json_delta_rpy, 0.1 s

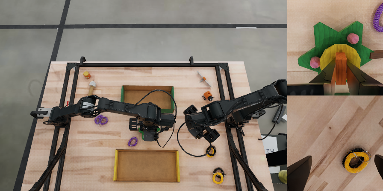R -48 -239 96, 1 14 -99, 78 62 9, 80. L -46 -6 69, 0 1 -100, 2 100 1, 12. Camera -301 6 1047, 41 1 -91, 0 -100 -1

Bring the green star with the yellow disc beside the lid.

{"right": {"grip": 1.00}, "left": {"position": {"x": 0.0, "y": -0.1, "z": -3.2}, "grip": 0.00}}
